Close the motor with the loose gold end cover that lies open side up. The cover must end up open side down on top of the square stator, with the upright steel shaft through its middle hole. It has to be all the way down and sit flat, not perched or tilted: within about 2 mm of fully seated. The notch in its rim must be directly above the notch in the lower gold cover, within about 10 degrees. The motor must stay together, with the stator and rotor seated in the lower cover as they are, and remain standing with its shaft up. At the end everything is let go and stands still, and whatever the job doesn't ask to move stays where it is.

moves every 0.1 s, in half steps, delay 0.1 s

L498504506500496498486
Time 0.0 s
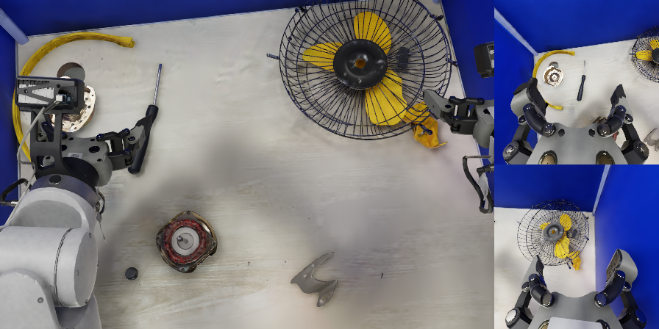C580 R573682314481560578597501523121e595675193 L451679301504560580600498496121e455671178

L497508510498492498486
L494518522498486494477
L492524530497480492484
L488532535495472490476
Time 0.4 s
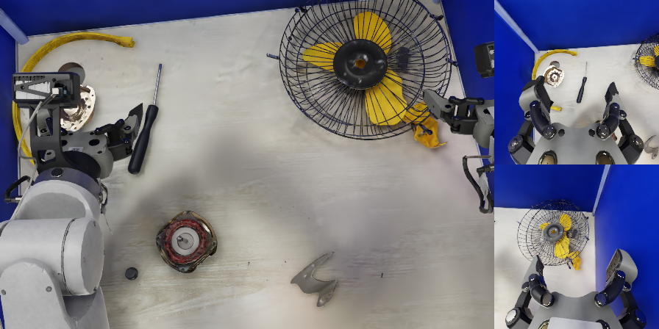C580 R573682314481560578597501523121e595675193 L449682304499561579600495505098e457672181

L487534539497470490484
L483538537497468492476
L480540533495468492483
L478538527497468492475
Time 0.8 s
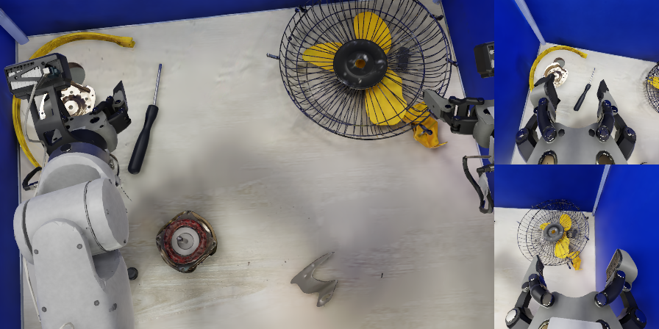C580 R573682314481560578597501523121e595675193 L445689311485564575595489529069e464672188

L470538522496468494483
L465540516496466496479
L461538511496466498486
L458540503498466500492e498498524
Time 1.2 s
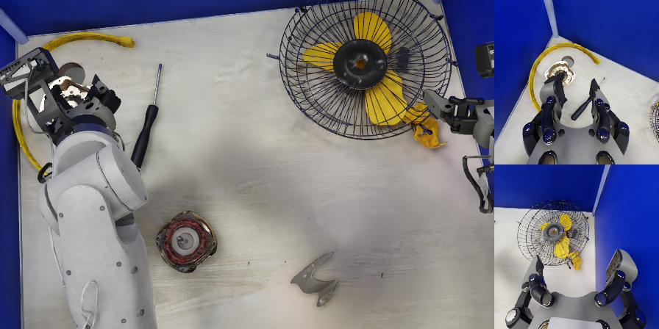C580 R573682314481560578597501523121e595675193 L437698315467567567583486554037e469671195

L452538499498466502500e490498521
L452538493498470504500
L456530493500474504500
L465526490500480502500
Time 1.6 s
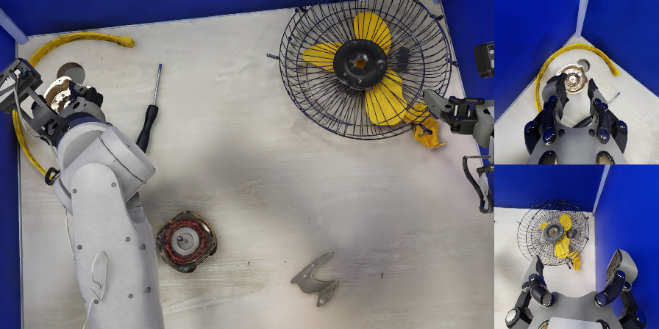C580 R573682314481560578597501523121e595675193 L428704313453566558570488571036e470671199

L470518492500484502500
L476516492500486502500
L482512493500490502500
L484510493500492502500
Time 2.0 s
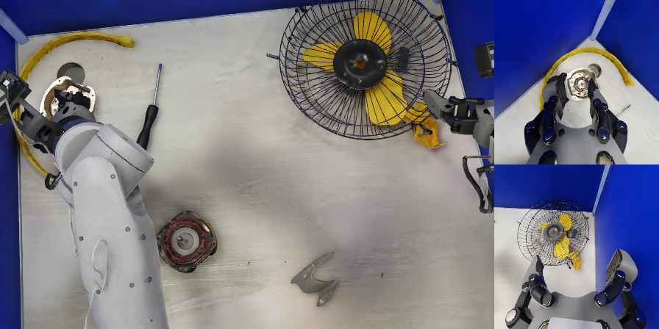C580 R573682314481560578597501523121e595675193 L422708311445565552561489578036e471670200

L486508495500492502500
L492506497
L492506497500496500500
L488506497502494502500
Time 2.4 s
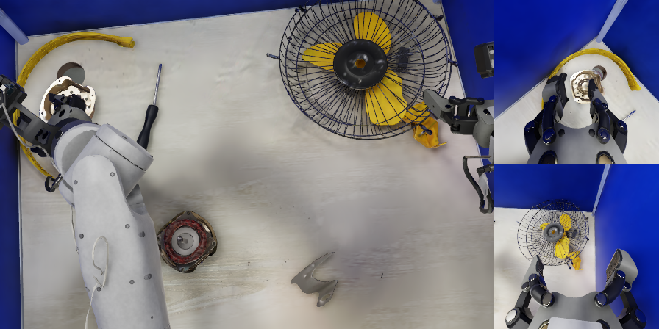C580 R573682314481560578597501523121e595675193 L419710310442565550558490581036e472670201

L488508495502494502500
L494506498
hold
hold
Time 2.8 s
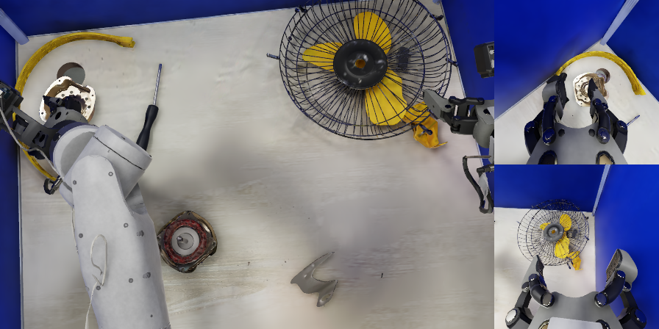C580 R573682314481560578597501523121e595675193 L417711310440564548555490583036e472670201

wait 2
L500510500
L500520500
L500534500
L500538502
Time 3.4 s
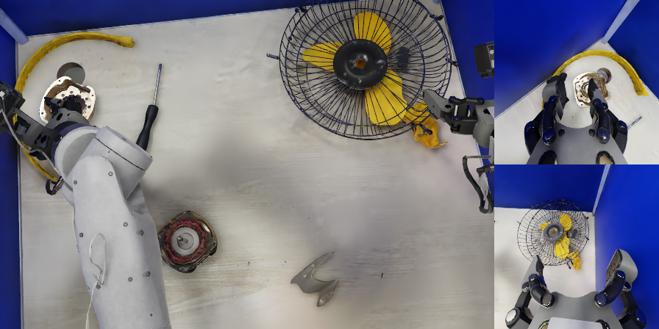C580 R573682314481560578597501523121e595675193 L417713310440564548555489583036e472670201

L502534500
L502526500
L502522502
L500520502
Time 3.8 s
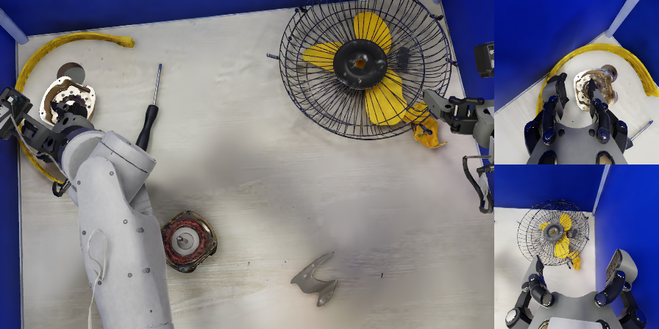C580 R573682314481560578597501523121e595675193 L417720310440564548555489583036e473670202

L500516500
L500514500
L502508500
L502510500
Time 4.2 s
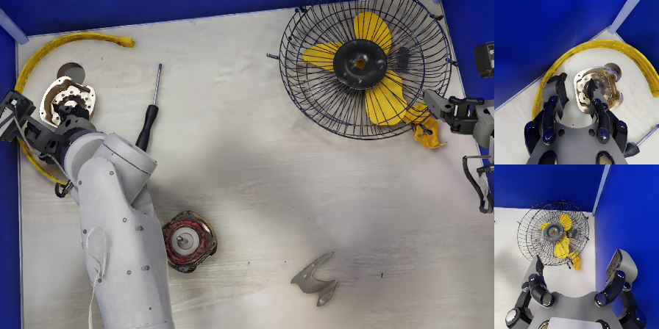C580 R573682314481560578597501523121e595675193 L417723310440564548555490583036e473670203

L502512500
L500512500
L500504502500500500464
L502504500498500498464
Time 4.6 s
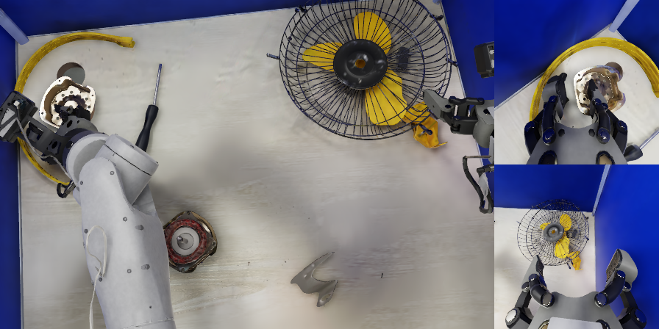C580 R573682314481560578597501523121e595675193 L417724310440563548555489583029e473669203

L502502498498500498478
L500500500500500500494
L498500500500500502494
L500500498500500500494
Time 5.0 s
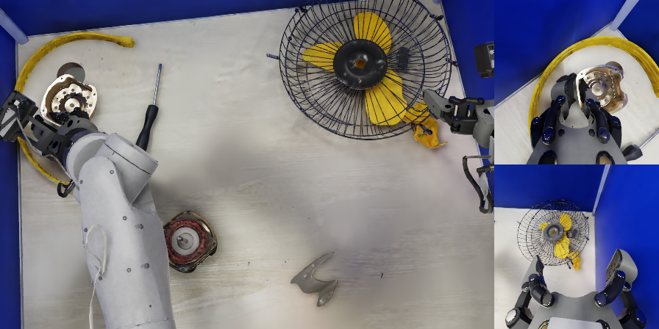C580 R573682314481560578597501523121e595675193 L417724310440564548555489583006e473669203

hold
hold
hold
hold
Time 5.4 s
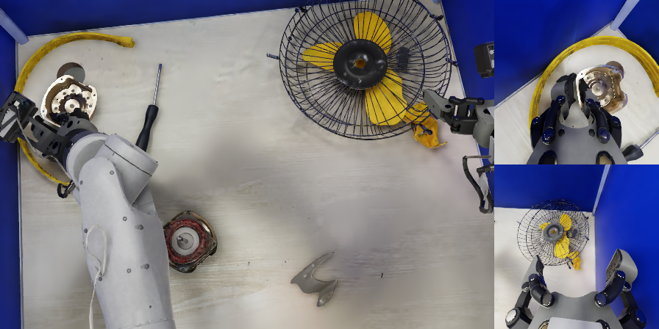C580 R573682314481560578597501523121e595675193 L417725310440564548555489583006e473669203

R490500497502500502500 L500490500
R478498492504500504500 L500480502
R453498485507502511500 L502460500504502502494
R433496477511502515500 L504446496506506502494
R447500480507500513500 L504462496
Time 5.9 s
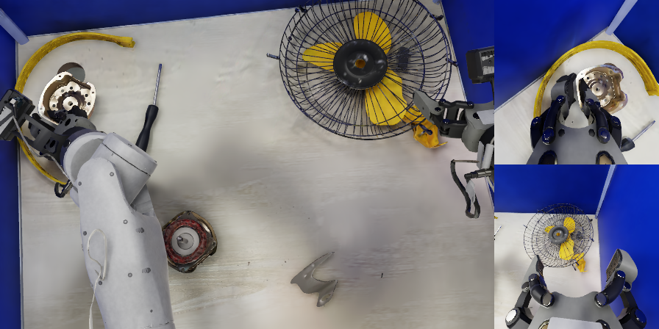C580 R568681313480555581598504522121e592675190 L418719310441564549556488582005e473670201

R449500480507500513500 L506466494508508505500
R441496478511500515500 L513462491510512505500
R430498471509498517500 L513460487512512503500
R432496471507496517500 L517462487514516503500e480508444
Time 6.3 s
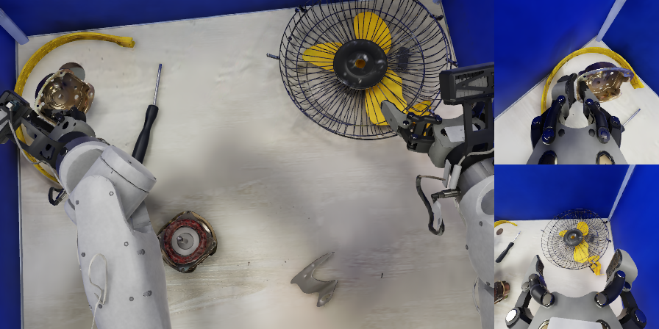C580 R556680309475547585597512522121e587674182 L420711308443559557562485577004e473671194

R430492469509494519500 L521462483516518505497e473506434
R434492471509494517500 L521466481516520507497
R434492467507492517495 L523466482518520505497
R432488467507490519495 L521466479518520505497
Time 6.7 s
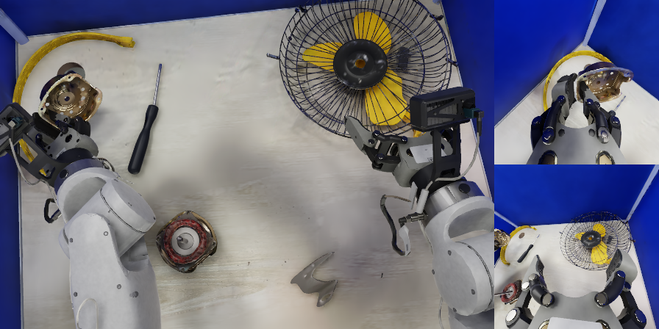C580 R543678303466537587594521527120e583672174 L425704306450550571572479566004e470672183

R438490468505488518500 L519468479516518505497
R440488466505486518500 L521468479516518505497
R438484464505484520500 L525462480518522505497
R448486468503486516500 L521468481516518503497e479490450
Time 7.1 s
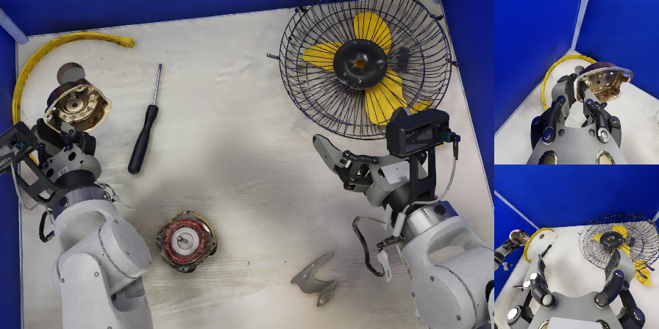C580 R530675297454527584587532537116e582670169 L430696303460539583582474552004e468670171

R452484469501484516500 L522466477518518503497
R444478464499478520500 L532458476522524506497
R462484473499484514500 L519472479514516503497
R468484474499484514500 L520472477514516503497
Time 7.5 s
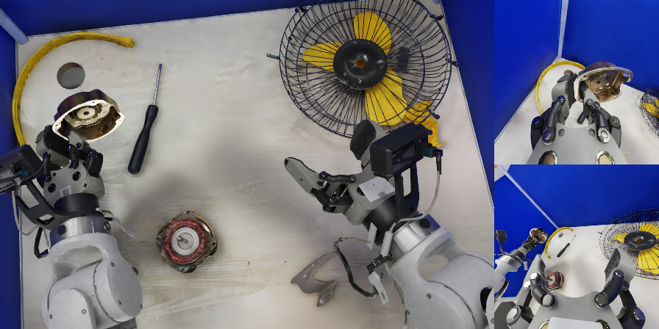C580 R520671291441520578577543547116e583670167 L435689299472526593589470535004e464667161

R458476463497476520500 L530454476524524504497
R459472461495474520500 L532452468526528504497
R466472464495474520500 L532452466524526506497
R472470466493474520500 L534452466524526506497
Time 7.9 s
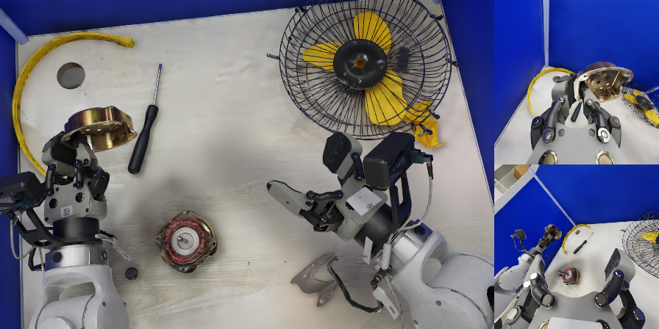C580 R511666283426513566561555558116e584670168 L442679294489509599594468513004e460664153

R476474468493474518500 L536452468526526504497
R480470471493474518500 L534452466526526502497
R482474471489474517500 L536454466526526502497
R486472473489474517500 L536454466526526504497
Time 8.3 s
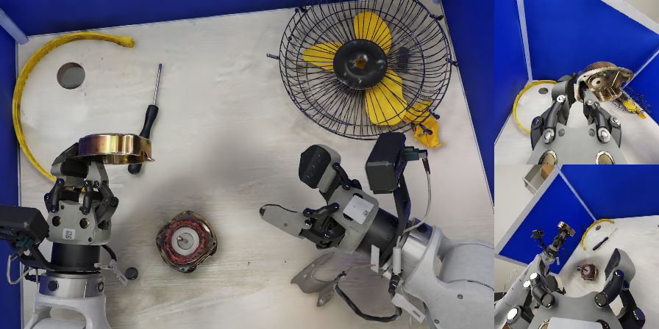C580 R506659275413505549539566563116e586671171 L451668287509489599595470488004e454660147

R488474473489474517500 L538456467526526504497
R495486486493486510500 L519476479514514501497
R495486486493488508500 L521478479514514501497
R492478475489480515500 L536460470524522502497
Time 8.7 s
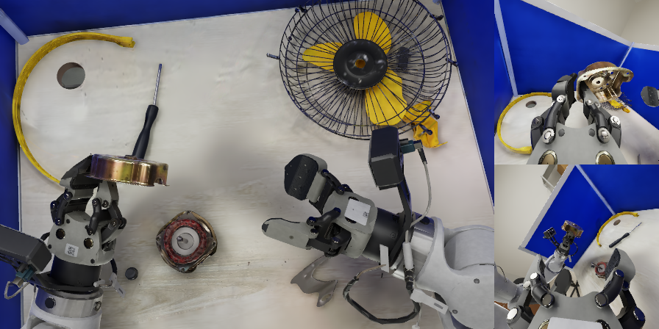C580 R503655270406498535522575563116e587673175 L458660281524474593592475469004e449658145

R495486486493486510500 L523476480516514501497
R499488488491486507500 L523476480516514501497
R497478480487480515500 L538460471524520502497
R499486488491486509500 L527472480516514501497
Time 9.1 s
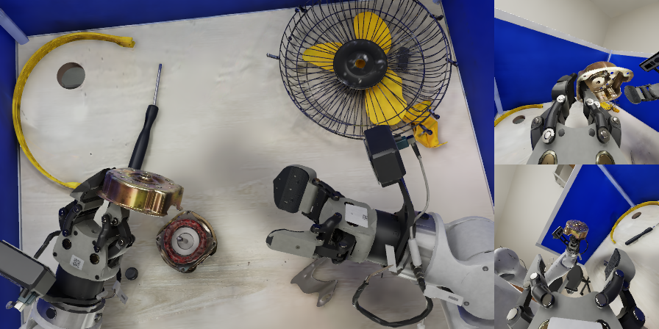C580 R502650266403491523506581559116e588674178 L464652276536461585587481454004e446657146

R499488488491486509500 L527474480516514501497
R497478480487480513500 L538460469526520502497
R499488486489486509500 L528472478518514501497
R501486486491488509500 L528474478518514499497
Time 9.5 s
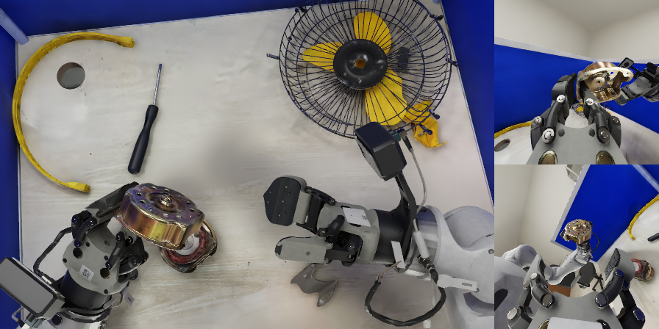C580 R501646262402483513492585552116e588674182 L471645270545449573581490442004e443658148

R501480480485482513500 L538462467524518500497
R501486488489486509500 L530470478518514501497
R501488488491488509500 L530472478518512501497e475500516
R501484484487486511500 L534466472522514502497e473502520
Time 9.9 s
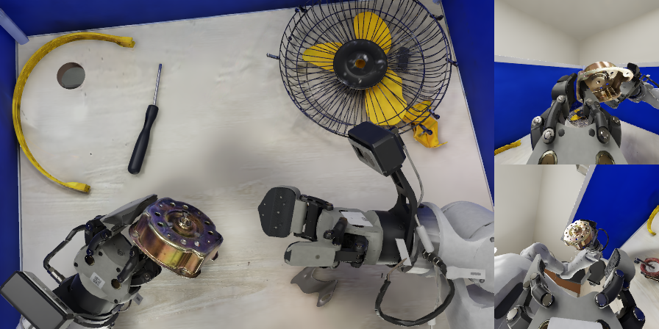C580 R502643259403476504480588544116e588675184 L477639265552440561575498434004e441658150

R499484486487486511500 L536470472520514501497
R499490492494492506500e513502513 L519482485512508499497
R498492494496494504500e519500513 L515486489510506499497
R501494490496492504500 L515486487512506501497
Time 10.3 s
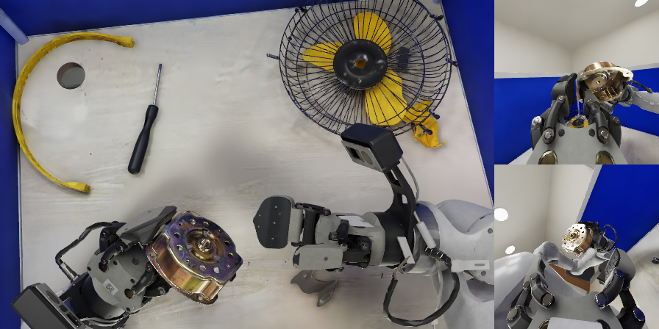C580 R502640257405470499471589535116e589675186 L482634260557434549570507429004e438659153

R501494492494492506500 L515486487510506501497e483500511
R501496492496494504500 L513488489508504501497e483498509
R498496494496494504500 L513488489508504501497
R498494494496494504500e515500509 L511490493506504500497
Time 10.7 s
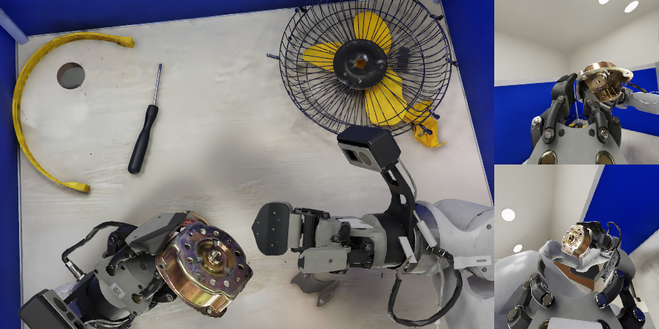C580 R502638255406466495467589530116e591675187 L485632258559431542567512427004e436659155

R498496496e517500509 L509490493506504500497
R500500496498496500500 L509490493506504500497
R500496496498496502500 L509490493506504500497
R500498496 L506492494
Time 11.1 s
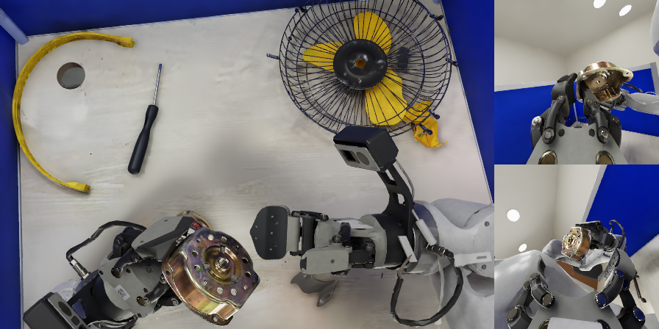C580 R502637254407465494464589528116e592675188 L487631256560430539566515426004e435659156

L502494496
hold
hold
hold
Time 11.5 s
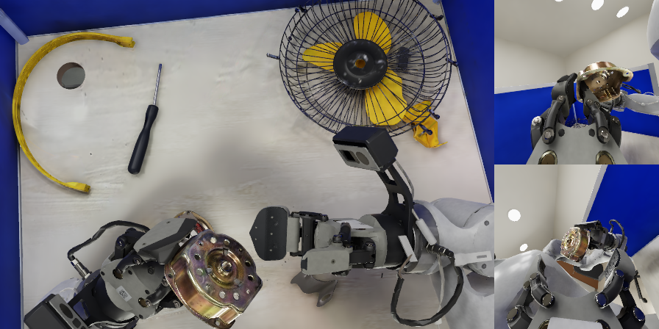C580 R502637254407464493464589528116e592675188 L487630256560429538565516426004e435659156

hold
R498502496502502500500 L500502498
R499506492506504500500 L500506498500498502497
R499512488514508497500 L502512498500496506497
R499516484518512495500 L502516496497496508497
R501516482523514492500 L502520494497494510497
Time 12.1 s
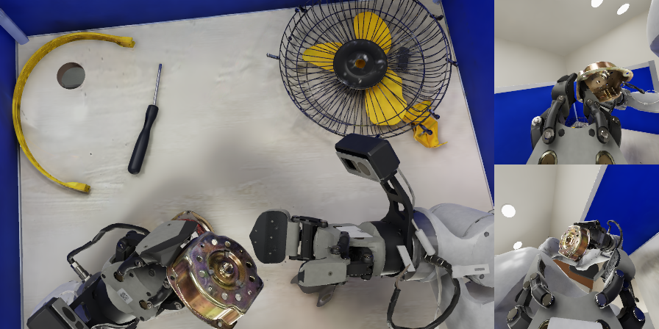C580 R502639252406466494467587536116e593675185 L488631255561431539566517427004e435659155

R501518480527514488500 L503524492497494510497
R505514484527514484500 L503524492497494510497
R507510488525512480500 L502524494497492510497
R507502492523510480500 L500522494497494510497
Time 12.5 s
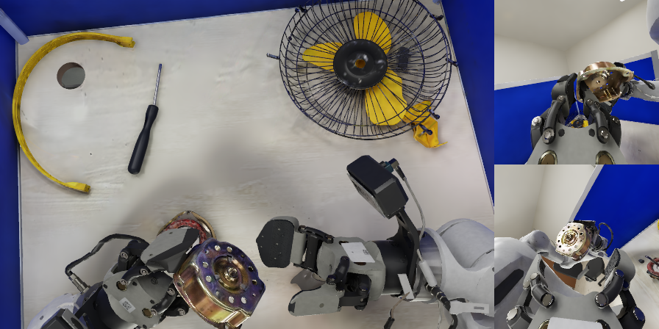C580 R502642248403477498480581555116e595673180 L488636254564436543568521429004e434657152

R506498496519506481500 L500518494495496508497
R506498498515504485500 L500514496497496508497
R504498500509502491500 L502510498
R504498500509502491500 L500508498500498504497
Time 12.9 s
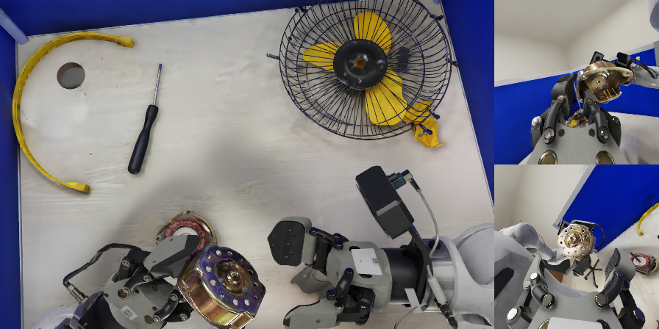C580 R503642247401489500491576565116e598672180 L489639253566440546568523431004e434655149

R506498502511502487500 L500512498498496504497
R506496502511502487500 L500512496498496506497
R504494504509502489500 L502510498
R504496502507500490500 L500508498500498504497
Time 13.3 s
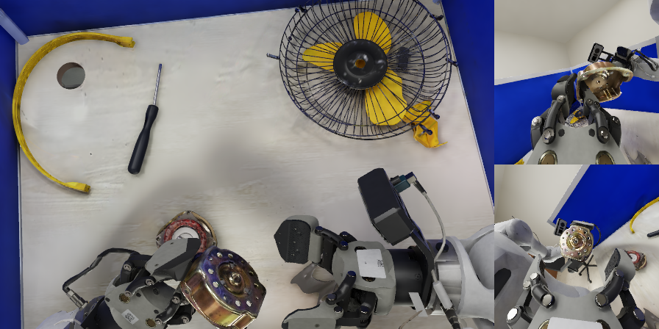C580 R503642247400497500498572569116e600673182 L489641252567443547569524432004e434654148

R502496502506500494500 L500506500
hold
hold
hold
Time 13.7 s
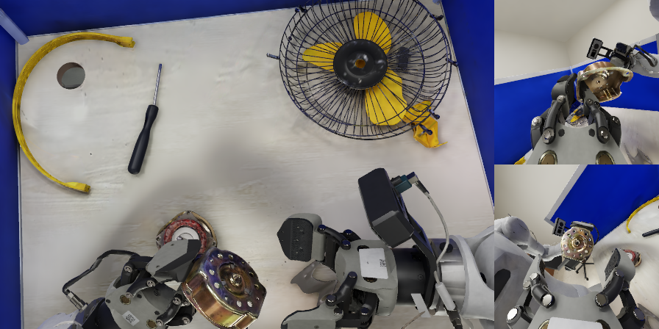C580 R504642247400501500501570571116e600673184 L489642252567444548569525432004e434654147

hold
R492502499500498500500
R484504497502494498500
R472506492502492498500
R468506492504492498500
R470504492502492498500
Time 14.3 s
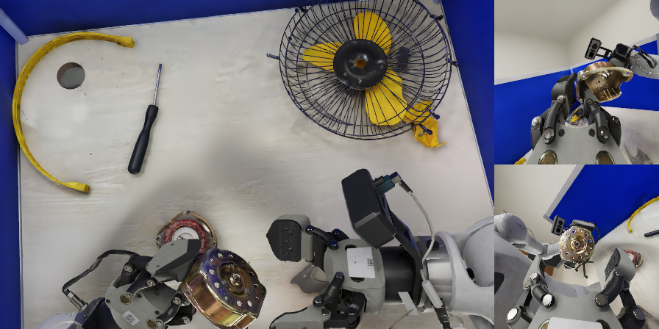C580 R500643246400503496499569572116e599674187 L489642252567444548569525432004e434654147

R482500497
R484500497
R484502495e502500506
R484500495e502500506
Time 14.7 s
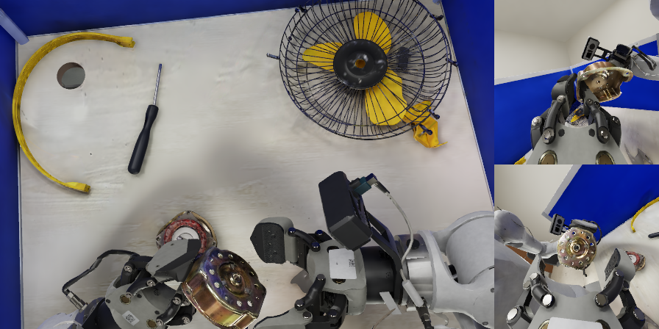C580 R496644245400503494498568573116e597675189 L489642252567444548569525432004e434654147

R486504495
R486504497500498500500
R486502497
R486502497
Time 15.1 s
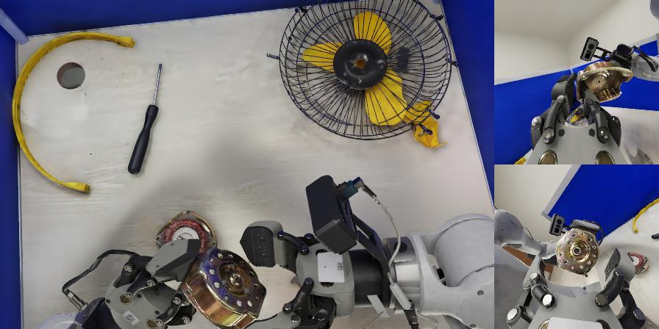C580 R494644245400504493498568573116e597675190 L489642252567444548569525432004e434654147

R492498497
R496498500500500502460
R498498502500500502460
R498498500500500500460
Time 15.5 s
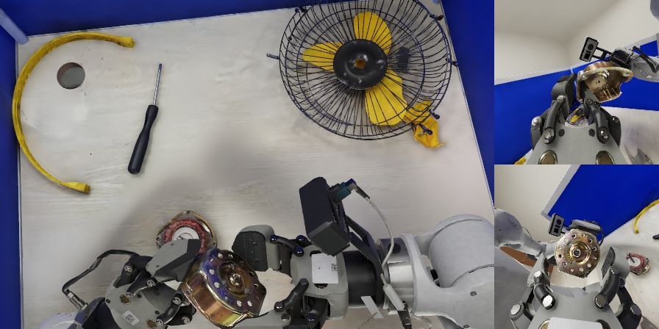C580 R492645244400504493497568573094e596675190 L489642252567444548569525432004e434654147

R498496500500500500472
R498494498500500502475
R498496498500500502475
R498496498500500502475
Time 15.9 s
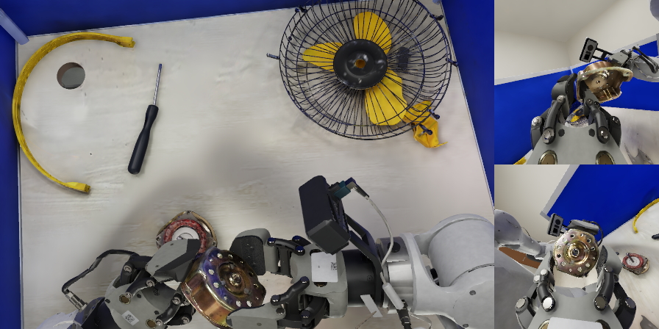C580 R492645245400504493498568573082e596675190 L489642252567444548569525433004e434654147

R498496498
R498496498
R500496498
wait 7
L502500500500500500523
L502500500500500500523
L500500498500500500516
R502506504
R502506504
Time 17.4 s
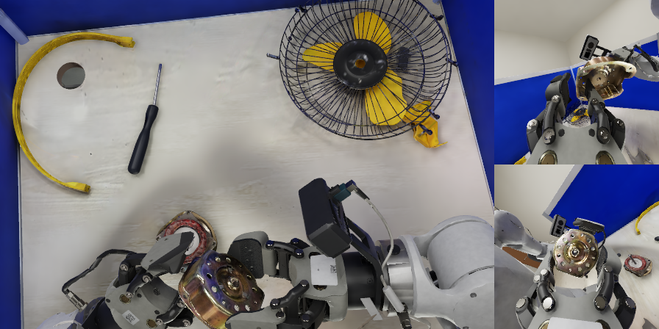C580 R492644244400503493496568573082e596675190 L489642252567444548569525433025e434654147

R502506504
R500504504
L494502496
L491508491
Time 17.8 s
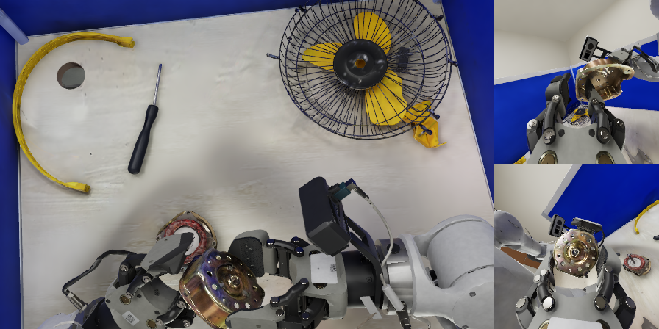C580 R492644244400503493497569573082e596675190 L489642252567444548569525433025e434653147

L479520485
L469530478
R500504502502502498490 L470524474
R502508504504502494490 L476514474
